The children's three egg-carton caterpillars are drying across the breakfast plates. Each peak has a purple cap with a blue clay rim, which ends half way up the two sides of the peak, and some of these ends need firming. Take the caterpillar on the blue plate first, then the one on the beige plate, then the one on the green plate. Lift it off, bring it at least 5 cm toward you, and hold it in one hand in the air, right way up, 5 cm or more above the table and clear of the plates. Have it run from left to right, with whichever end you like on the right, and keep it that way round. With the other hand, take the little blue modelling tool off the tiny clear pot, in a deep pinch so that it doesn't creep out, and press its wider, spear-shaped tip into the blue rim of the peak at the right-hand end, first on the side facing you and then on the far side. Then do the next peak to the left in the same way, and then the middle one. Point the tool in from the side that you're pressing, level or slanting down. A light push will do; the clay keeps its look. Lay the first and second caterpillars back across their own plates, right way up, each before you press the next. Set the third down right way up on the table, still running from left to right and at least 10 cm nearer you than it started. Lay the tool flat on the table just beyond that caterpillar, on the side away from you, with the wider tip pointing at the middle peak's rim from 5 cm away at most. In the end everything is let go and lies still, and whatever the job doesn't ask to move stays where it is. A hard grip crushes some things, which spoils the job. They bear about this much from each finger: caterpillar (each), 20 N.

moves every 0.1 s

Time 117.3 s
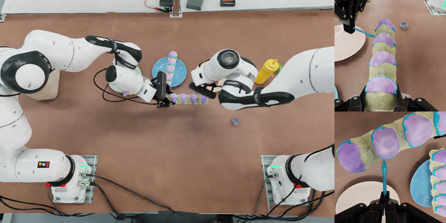C571 R534725367488596524410479538004e618595292 L502732347570571500499501400047e387619325

R487508493
R487508494
R487507495
R487507495
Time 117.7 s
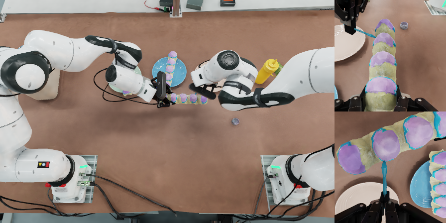C571 R534726366487596524410479537004e618595292 L502732347570571500499501400047e387619325

R488507495
R491507497
R494505499
R495503500
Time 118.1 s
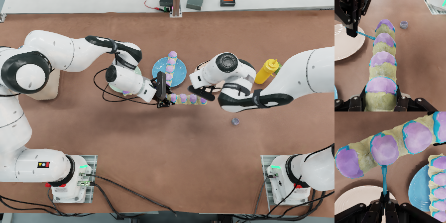C571 R532727365486596524409478536004e618596293 L502732347570571500499501400047e387619325

R495502500 L501498500
R496501500 L502498500
R496501500 L502498500
R496500500 L502498500
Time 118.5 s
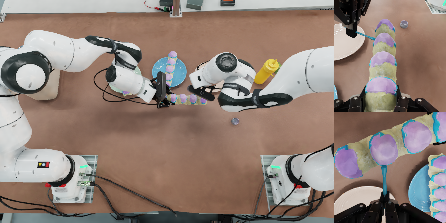C571 R532727365486596524409478536004e618596294 L502732347570572500499501400047e387619325

R496500499 L502498500
R497500502 L502498500
R497500505 L502498500
R497500505 L502498500
R497500504 L501498501
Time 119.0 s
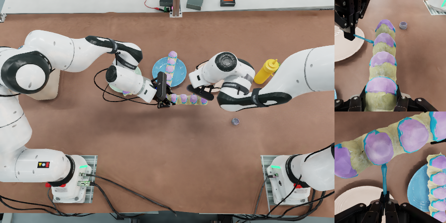C571 R531728366486596524410477537004e617597294 L503731347570571499498501400047e387619325

R498500503
R501499500 L497502503
R503498497 L495504503
R504497497 L495504502
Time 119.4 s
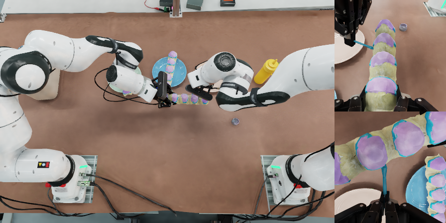C571 R529728366485596523410477537004e617597296 L504731347571571499498501400047e387619325

R505497498 L495504502
R506497498 L496504501
R506498498 L496504501
R506498498 L496504501
R507498498 L496504501
R507498498 L496504500
R507498498 L497504500
R507498498 L497503500
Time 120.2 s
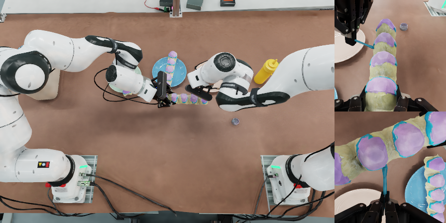C571 R529728366484596524410476537004e617597296 L503731347571571500499501400047e387619325

R507498498 L498503500
R507498498 L499502500
R507498498
R507498498
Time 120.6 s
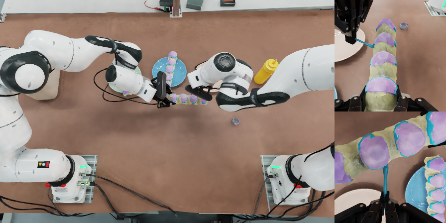C571 R529728366485596524410477537004e617597296 L503731347570571500499500400047e387619325

R507498499
R506498499
R506498502
R506498505
R506498508
R506499511
R506499513
R506499512
R504499510
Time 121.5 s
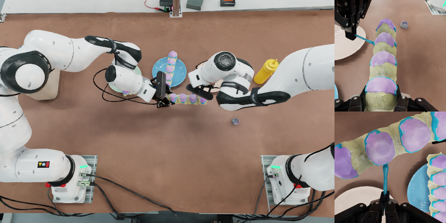C571 R531728367486596524410478537004e617597295 L501732348570571500500500400047e387619325

R501498509 L503499499
R498497508 L505497497
R497496508 L506497496
R497496508 L506497496
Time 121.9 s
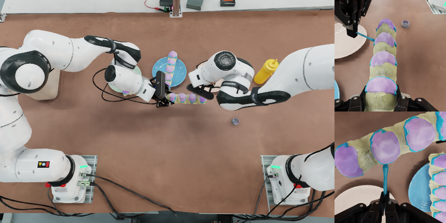C571 R532728367487596524409479536004e617597295 L501732348570572500500500400047e386619325

R497497507 L506497496
R497498506 L505498497
R498499503 L503499498
R498501501
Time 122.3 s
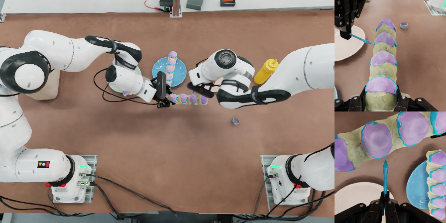C571 R531727369486596524409478536004e617597296 L502731347570571500499501400047e387619325

R498502500
R498502499
R498502499
R498502499
R498502499
R498502499
R498502499
R498502499
R498502499
R498501500
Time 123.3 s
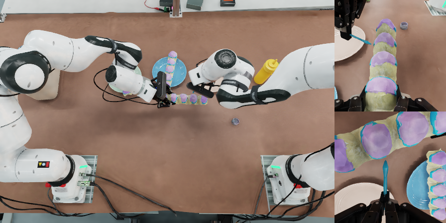C571 R531727369486596524410478537004e617597296 L502731347570571500499500400047e387619325

R498501500
hold
hold
hold
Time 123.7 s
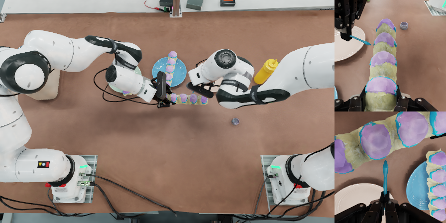C571 R531728369486596524410478537004e617597296 L502731347570571500499501400047e387619325

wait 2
R501499499
R503498497
R503498494
R503498491
R503498491
R503498488
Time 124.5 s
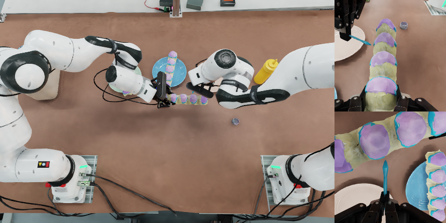C571 R531728369486596524410477536004e617597296 L502732347570571500499500400047e387619325

R504498485
R504498486
R505497488
R506496491
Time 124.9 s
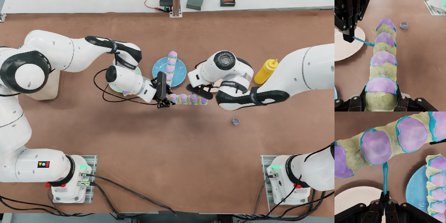C571 R530728367485596523409478535004e617597296 L502732347570571500499501400047e387619325

R506495492
R506495492
R506495492
R507495493
R506495495
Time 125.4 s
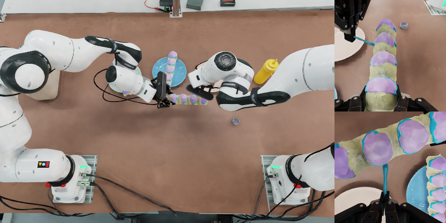C571 R530728366485596523409477536004e617597295 L502732347570571500499501400047e387619325

R505496495
R504498496
R502500497
R500502499
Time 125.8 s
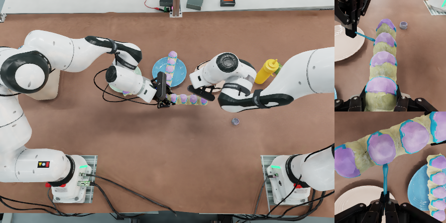C571 R532726365486596525410477536004e618596293 L502732347570571499499501400047e387619326

R499503500
R499503500
R499503500
R499503500
R499503500
R499503500
R499503500
R498503500
R498503500
R498503500
R498503500
R498502501
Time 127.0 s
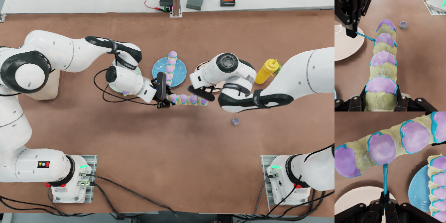C571 R532727365486596524410478537004e618596293 L502732347570571499499501400047e387619326

R498501501 L500499502
R498501501 L500498502
R498501501 L500498502
L501498502
L501498501
L501498501
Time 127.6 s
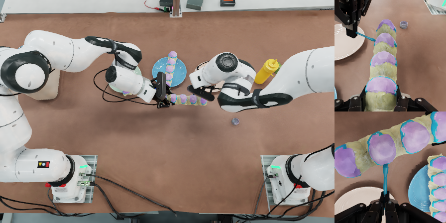C571 R532727365486596524410478537004e618596293 L502732347570571499499500400047e387620326

L502497501
L502497501
R501500504500502500496 L502497501
R503500507499505500496 L502498501
R507499509497513500496 L502498501
R512497510495521500496 L502498501
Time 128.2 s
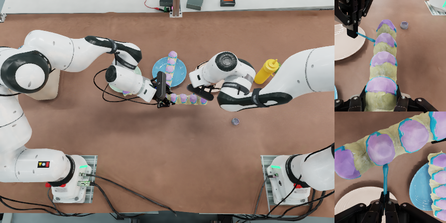C571 R532727365487596523412478543004e618596294 L502732348570571500500500400047e387620326

R514491507494526500496 L501498499
R515486504494528500496 L501499497
R514479500494528500496 L500501495
R514472496495529500496 L499503494
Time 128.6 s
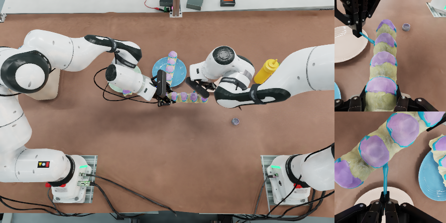C571 R535727365492598518424483563004e617596294 L503731349571571501500501400047e387620326

R512466491495529500496 L498503493
R512462488496529499496 L498503493
R510463485496529499496 L498503494
R509465482496530499496 L497503495
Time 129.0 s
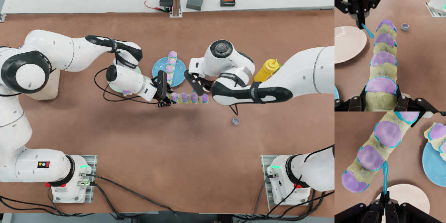C571 R537721360498599511447490584004e618594289 L503731348571571500499501400047e387620326

R506470480496530500496 L496503496
R505474478496530500496 L496503498
R502479477496530500496 L496502499
R501482476496530500496 L497502500
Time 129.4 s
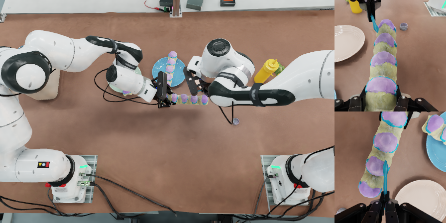C571 R536718352501600504474496596004e619593285 L503732347571571499499500400047e387620326

R498484475496530500496 L497501501
R497485474496529500496 L498500501
R495486474496529500496 L498500502
R494486474496530500496 L498500502
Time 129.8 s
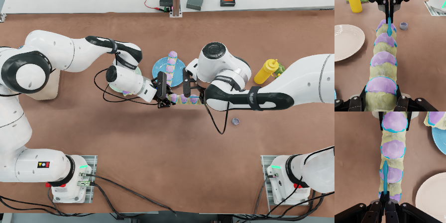C571 R534718343502600498498502600004e618593284 L503732347570571499499500400047e387619326

R493488475496530500496
R492489476496530500496
R492493478496530500496
R491496479495530500496
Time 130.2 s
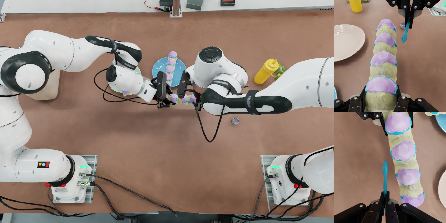C571 R530718333501599490530509595004e617593283 L503732347570571500499500400047e387619325

R490501482495530500496
R489506483495530500496
R489509486495530500496
R487511489495530501496
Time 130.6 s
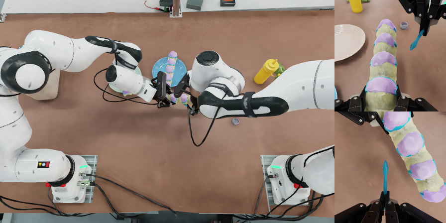C571 R526720325499599483556515582004e616593284 L502732347570571500499500400047e387619325

R486511493495530502496
R486510497495530502496
R486508500495530501496
R486506503496530501496
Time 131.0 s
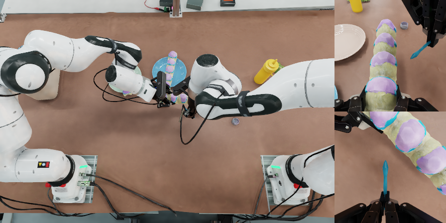C571 R522725321494597477576520562004e614595287 L502732347570571500499500400047e387619325

R486504506496530501496
R486501509496529501496
R489499510498522501496
R493499514500515501496
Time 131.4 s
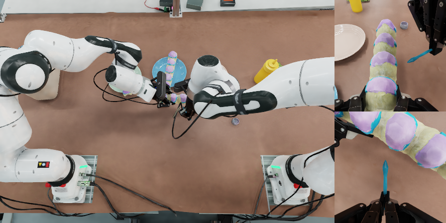C571 R519727320489596474589522541004e613596289 L502732347570571500499500400047e387619325

R496499518501509502496
R497498518502506502496
R498498520502504502496
R498498521502504502496
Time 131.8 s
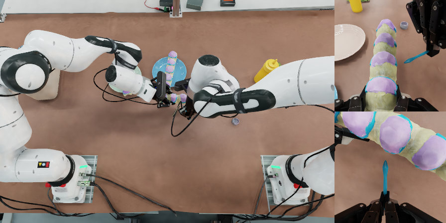C571 R519727321488596474590522538004e612596289 L502732347570571500499500400047e387619325

R497497520502503502496
R498497519502503502496
R498496517502503502496
R498496515502503502496
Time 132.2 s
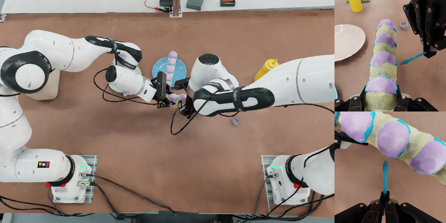C571 R519728322487596473590522537004e612596290 L502732347570571500499501400047e387619325

R498495515502502502496
R498495515502502502496
R499496513502502501496
R499497508
